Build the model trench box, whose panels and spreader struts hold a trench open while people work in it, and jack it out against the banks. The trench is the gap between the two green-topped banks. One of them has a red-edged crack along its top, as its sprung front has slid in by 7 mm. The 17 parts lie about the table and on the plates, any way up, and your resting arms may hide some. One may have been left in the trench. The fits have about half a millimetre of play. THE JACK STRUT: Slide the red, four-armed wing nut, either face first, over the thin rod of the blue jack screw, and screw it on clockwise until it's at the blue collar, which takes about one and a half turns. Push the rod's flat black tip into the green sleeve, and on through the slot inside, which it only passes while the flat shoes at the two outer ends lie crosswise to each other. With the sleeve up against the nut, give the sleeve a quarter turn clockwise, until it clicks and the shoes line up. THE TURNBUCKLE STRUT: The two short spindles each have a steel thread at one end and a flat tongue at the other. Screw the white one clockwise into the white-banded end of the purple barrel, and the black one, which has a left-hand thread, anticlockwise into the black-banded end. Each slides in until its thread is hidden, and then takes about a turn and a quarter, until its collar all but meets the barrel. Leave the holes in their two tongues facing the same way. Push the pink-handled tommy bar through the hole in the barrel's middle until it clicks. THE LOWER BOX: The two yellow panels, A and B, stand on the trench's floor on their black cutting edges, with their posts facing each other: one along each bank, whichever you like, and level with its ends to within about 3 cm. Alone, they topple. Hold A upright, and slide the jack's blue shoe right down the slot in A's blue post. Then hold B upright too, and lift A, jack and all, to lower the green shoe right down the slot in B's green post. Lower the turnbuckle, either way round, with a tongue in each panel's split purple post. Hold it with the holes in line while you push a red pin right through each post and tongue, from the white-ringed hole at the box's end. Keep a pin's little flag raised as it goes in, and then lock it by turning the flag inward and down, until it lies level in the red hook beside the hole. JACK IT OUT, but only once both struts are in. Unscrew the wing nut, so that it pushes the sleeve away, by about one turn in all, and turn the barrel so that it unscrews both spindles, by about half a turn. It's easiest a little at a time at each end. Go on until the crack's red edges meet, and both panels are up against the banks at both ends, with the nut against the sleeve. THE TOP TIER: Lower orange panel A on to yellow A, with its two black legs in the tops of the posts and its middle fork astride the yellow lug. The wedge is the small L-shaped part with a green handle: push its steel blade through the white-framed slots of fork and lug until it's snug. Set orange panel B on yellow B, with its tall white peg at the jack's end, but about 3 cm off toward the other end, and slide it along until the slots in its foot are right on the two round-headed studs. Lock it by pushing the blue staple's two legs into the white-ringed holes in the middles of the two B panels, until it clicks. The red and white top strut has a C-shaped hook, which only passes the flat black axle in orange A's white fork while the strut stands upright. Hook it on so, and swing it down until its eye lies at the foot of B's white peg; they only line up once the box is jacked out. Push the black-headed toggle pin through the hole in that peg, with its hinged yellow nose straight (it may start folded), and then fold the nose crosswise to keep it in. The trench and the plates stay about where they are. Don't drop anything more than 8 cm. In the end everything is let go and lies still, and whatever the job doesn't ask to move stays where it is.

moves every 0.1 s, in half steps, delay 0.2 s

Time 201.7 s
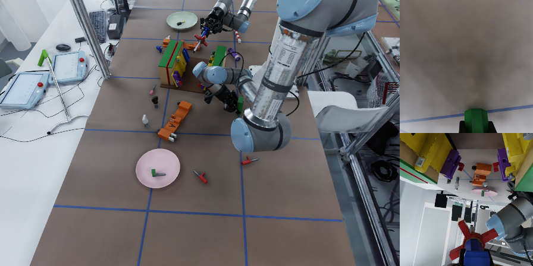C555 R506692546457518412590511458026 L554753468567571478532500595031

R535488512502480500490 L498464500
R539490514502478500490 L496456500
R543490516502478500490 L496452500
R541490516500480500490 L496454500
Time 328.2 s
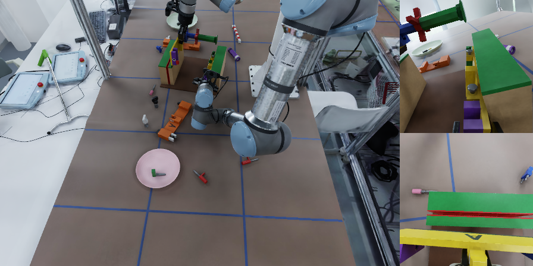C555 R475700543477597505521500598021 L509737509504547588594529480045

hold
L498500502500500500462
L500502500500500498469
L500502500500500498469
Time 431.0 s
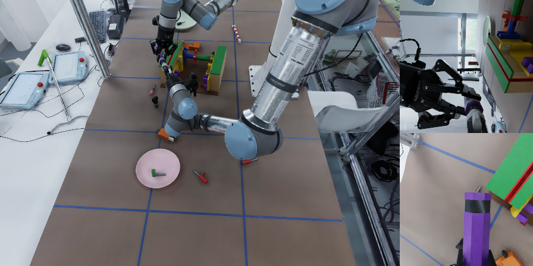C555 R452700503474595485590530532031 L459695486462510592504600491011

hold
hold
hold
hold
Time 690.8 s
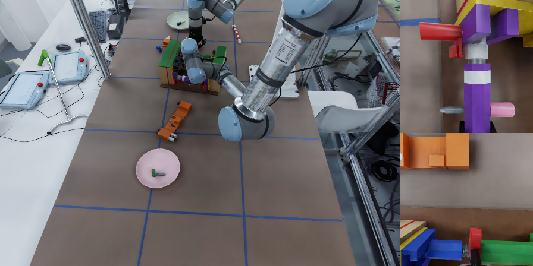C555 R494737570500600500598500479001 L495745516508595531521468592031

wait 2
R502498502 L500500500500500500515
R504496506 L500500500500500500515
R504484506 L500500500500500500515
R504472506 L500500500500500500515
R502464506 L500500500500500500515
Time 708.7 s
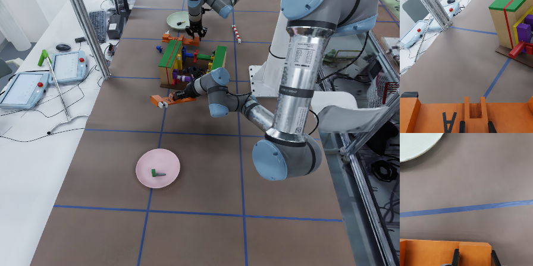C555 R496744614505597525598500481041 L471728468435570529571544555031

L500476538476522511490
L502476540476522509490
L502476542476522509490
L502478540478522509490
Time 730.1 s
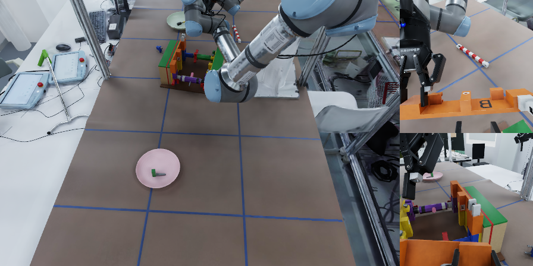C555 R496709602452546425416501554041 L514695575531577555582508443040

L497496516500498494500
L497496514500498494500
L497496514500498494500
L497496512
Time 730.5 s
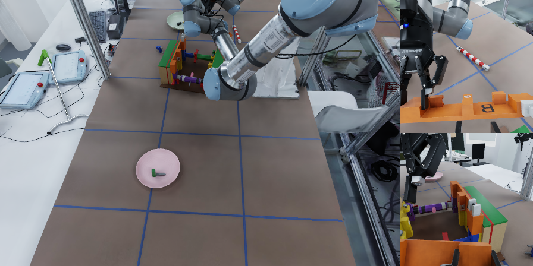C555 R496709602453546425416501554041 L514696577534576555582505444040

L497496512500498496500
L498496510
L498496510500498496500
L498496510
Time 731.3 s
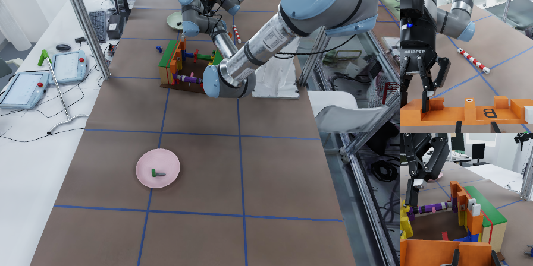C555 R496709602453546425416501554041 L514696579536575556583501445040

L496496510
L496496510500498496500
L496496508
L498496506
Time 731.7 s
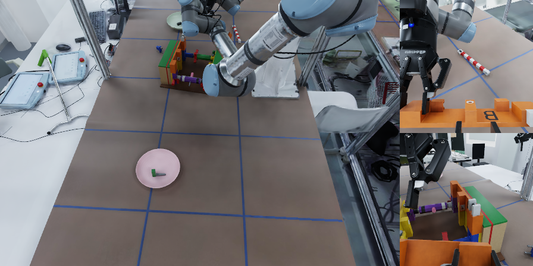C555 R496709602453546425416501554041 L514696580537575556584499445040

L498496504
L498494504
L498496502
L498496502
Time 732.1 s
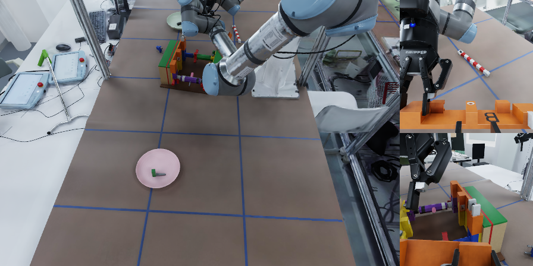C555 R495709602453546425416501554041 L514696581538574556584498446040

hold
hold
hold
hold
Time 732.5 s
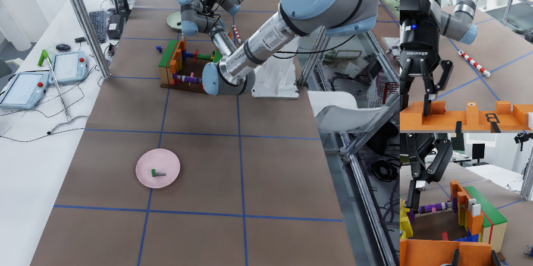C555 R495709602452546425416501554041 L514695581537574556584498446040

hold
L504510506
L509520512
L513526517
L517532521
L519532523
L517528519
L515526519
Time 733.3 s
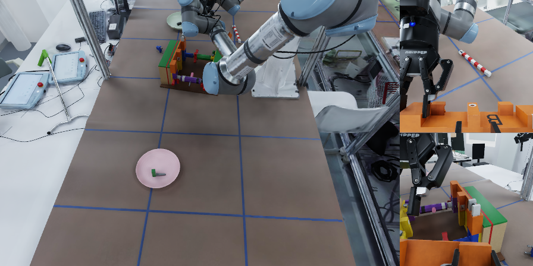C555 R495709602452546425416501554041 L514698583537574556584498446040

L515524517500502500500
L515522517
L513522515
L513520515
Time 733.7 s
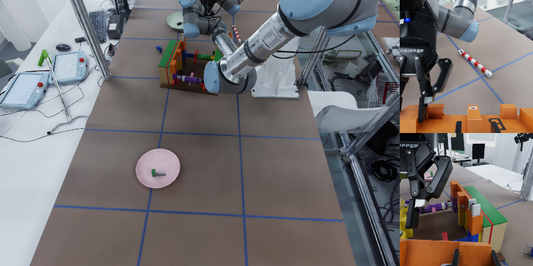C555 R495709602452546425416501554041 L516701585537574556584498446040

L513518513
L513516513
L511516512
L510512510
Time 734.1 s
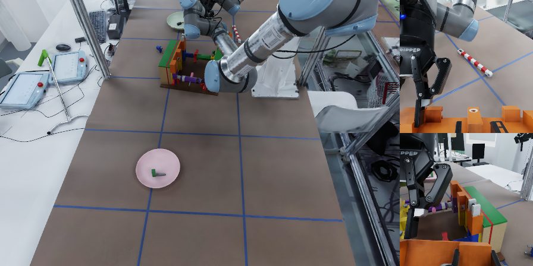C555 R495709602452546425416501554041 L517703586538574556584498445040

L508512510
L508512508
L508510508
L508510508
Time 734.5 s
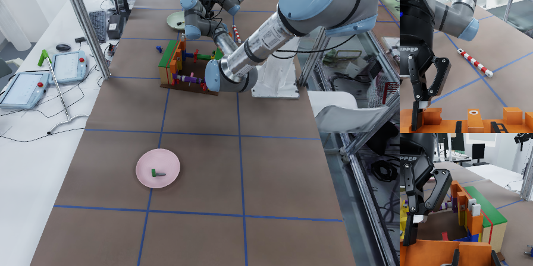C555 R495709602452546425416501554041 L517705588538574556584499445040

L508510508
L508508508
L508508506
L508508506
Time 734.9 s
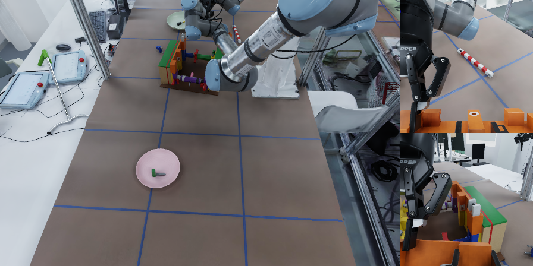C555 R495709602452546425416501554041 L518706588538574556584499445040

L506508506
L506508506
L506508506
L508508506
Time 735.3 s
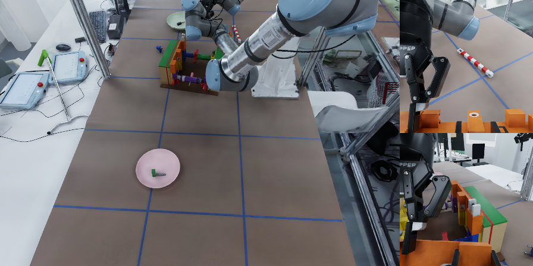C555 R495709602452546425416501554041 L518706589538574556584499445040

L508508506
L508506506
L506506506
L506506506
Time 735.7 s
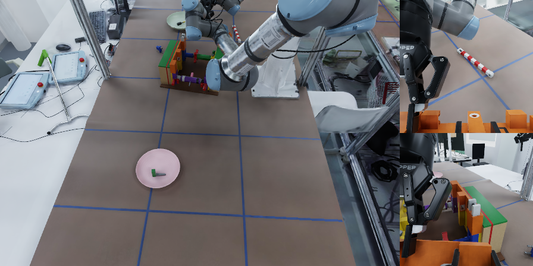C555 R495709602452546425416501554041 L519707589538574556584499445040

L506506504502500500460
L506504504502500500460
L506504502500500500460
L504504502
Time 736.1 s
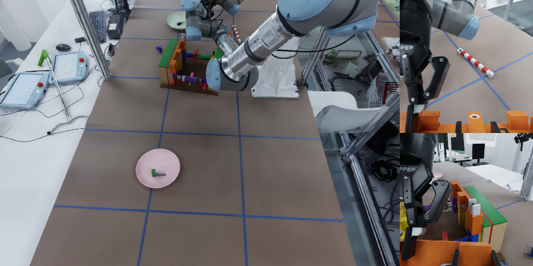C555 R495709602452546425416501554041 L519707590538574556584499445040

L504504500500500500468
L504504500500500500478
L504502500500500500478
L504502500500502500478
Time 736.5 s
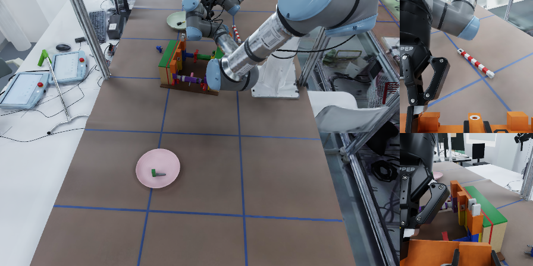C555 R496709602453546425416501554041 L519708590537574556584499445021

hold
hold
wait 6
R498498500498500500520
R498498500498500500520
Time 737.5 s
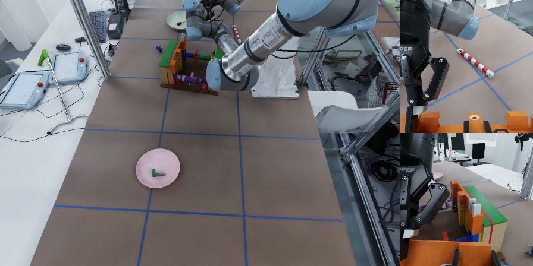C555 R496709602453546425416501554041 L519708590537574556583499445021

R498498500498500500520
R498498500500500500520
R498500500500500500519
hold
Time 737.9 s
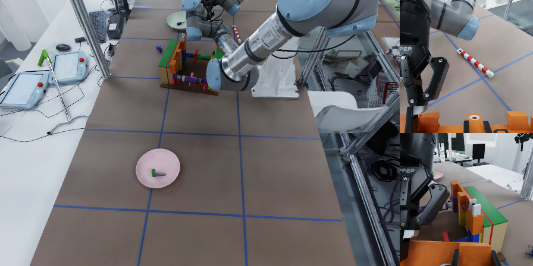C555 R496709602453546425416502554049 L519708590538574556583499445021

hold
hold
hold
hold
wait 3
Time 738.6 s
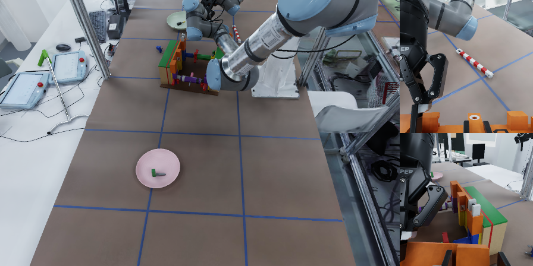C555 R495709602453546425416502554060 L520708590538574556583499445021

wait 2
R506494510
R511488520
R515484525
R519478531
R522476533
R524476535
R524474537
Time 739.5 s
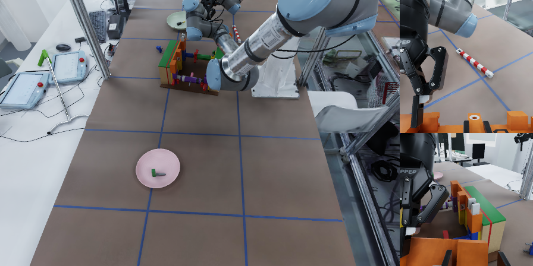C555 R497708604453546425416502554060 L520708590538574556583499445021

R524474537
R524474537
R521478531
R511484526500504492474 L500500496494492496490
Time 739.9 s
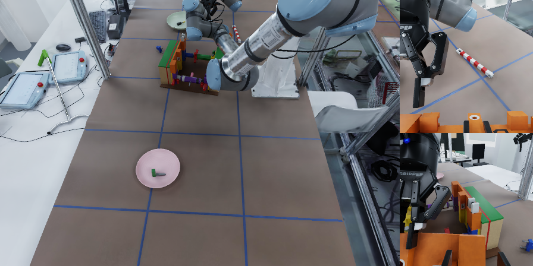C555 R500705609453546425416502554060 L519708590538574556583499445021

R503490522501508482474 L500500490488484493490
R489494519501516468474 L497500480477474489490
R477498515502522458490 L497500470469466485490
R466500512504524454485 L496502460467462485490
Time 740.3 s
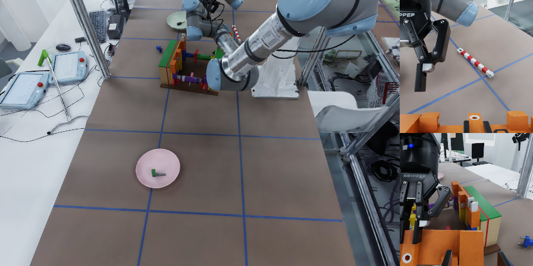C555 R501703612453548426417504555055 L519708590537575555585497447021

R460500508504526452500 L496502454465460484490
R464500506502522460500 L498502460471466487490
R462500502502522462500 L498500458473466489490
R460502500502522464500 L498500458475468489490
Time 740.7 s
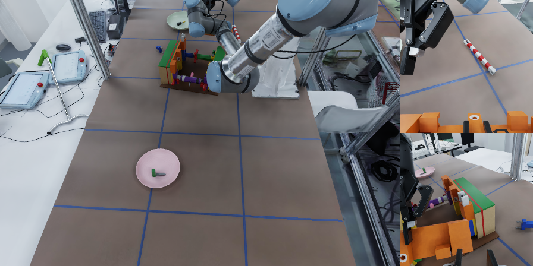C555 R498703614456557431424518563035 L519707586534579551591486461021

R458502500504522466500 L498500458475468489490
R454502498505524468500 L498500456476468491490
R454504496505524468500 L496498456476468491490
R452504494505524470500 L496498456478468491490
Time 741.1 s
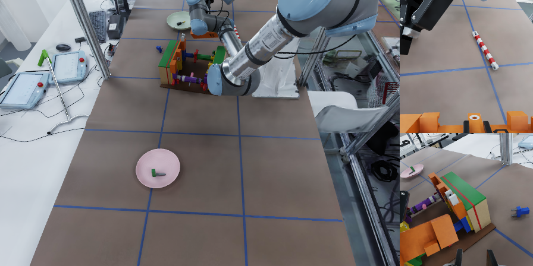C555 R493704614459565435434528570035 L518707581531583546595478476021

R458502496503520474500 L496498460482474493490
R458504494503520476500 L494498462482474493490
R458506496503520476500 L494498460484474495490
R456508494505520476500 L494498460482474495490
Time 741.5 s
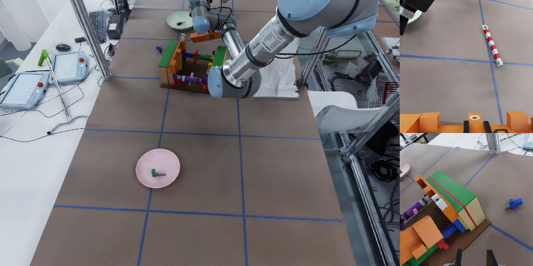C555 R488705614462571440445534576035 L518706577528586542596473490021

R456508494505520476500 L496498460482474495490
R454508494505520476500 L496498460482474495490
R454508494505520478500 L496500458484474495490
R454508494505520478500 L496500458484474495490
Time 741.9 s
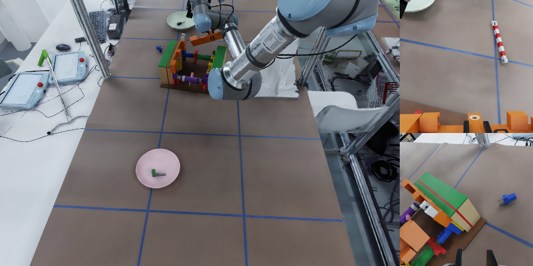C555 R483705613464575444453538580035 L517706573526588539596471501021

R452508492505522478500 L494500458484474495490
R462506494503516482500 L496500466488478497490
R462508494503518482500 L496500466488478497490
R462508494503518484500 L496500466488478497490
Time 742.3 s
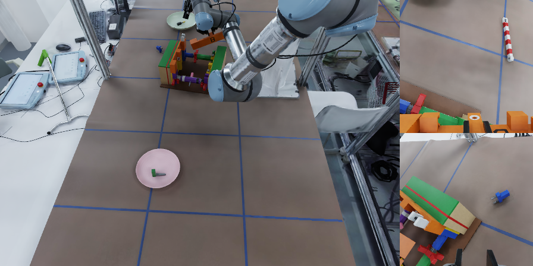C555 R477707612468580449465540585035 L517705568524590535594469515021

R458510494505518482500 L496500464486478497490
R456512492505520482500 L494500462486476497490
R462510494505518484500 L496500466488480499490
R460510492505518484500 L496500466488478499490
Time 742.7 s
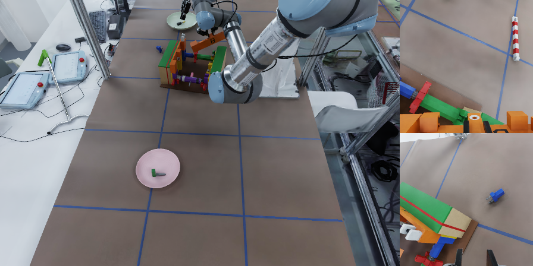C555 R473708611470582452473541587035 L516705565522592533592469524021

R460510492505518484500 L496500464488478499490
R458512492505520484500 L496500462486476499490
R456512492505520484500 L496500462486476497490
R460512492505518486500 L496500466488478499490
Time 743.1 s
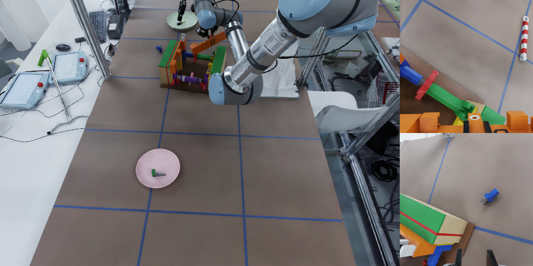C555 R469709611472586456483540590035 L516705561520593530589470533021

R460512492505520486500 L496502466488478499490
R458514492505520484500 L496502464488478499490
R458514492507520484500 L496502464488476499490
R456516492507522484500 L496502462488476499490
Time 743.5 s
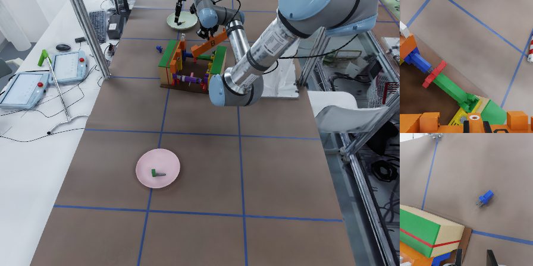C555 R463711609475589461494539592035 L515704557518595527585472545021

R460514492507520486500 L496502466488478499490
R460514492507520486500 L496502466488478499490
R460516492507520486500 L496504466488476499490
R458516492507522486500 L496504464488476501490
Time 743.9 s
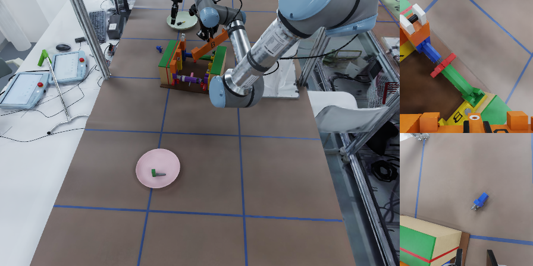C555 R458713608478591466504536593035 L515704553516596524580474554021

R457518490507522486500 L496504464488474501490
R462516492505520488500 L496504466490478500490
R462518492507520488500 L499504468490478500490
R462520492507520488500 L499506468490476500490
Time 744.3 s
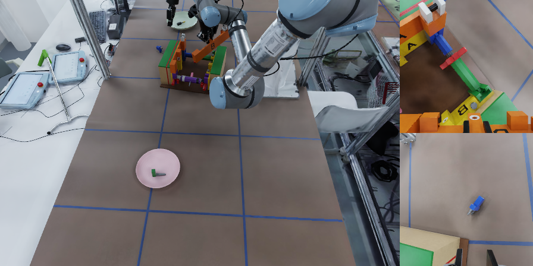C555 R453715607481594470514533593035 L514704549513597521574476563021

R460520492507522486500 L499506468488476501490
R458522492507524486500 L500508466488474501490
R464518492507520488500 L501508470490478500490
R464520492507522488500 L501508472490476500490
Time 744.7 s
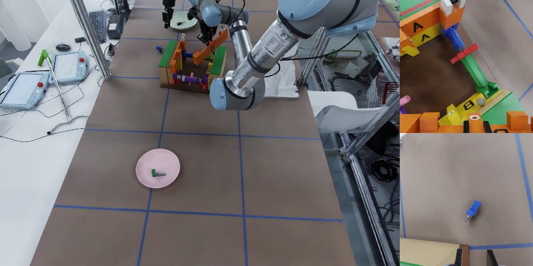C555 R449718606484595475524529593035 L513704545511598518568480571021

R464522492510522490500 L501508472490476500490
R464524492509524488500 L501510470490474500490
R464528492509524488500 L501510470488474501490
R470524491508520490500 L503510474490478500490
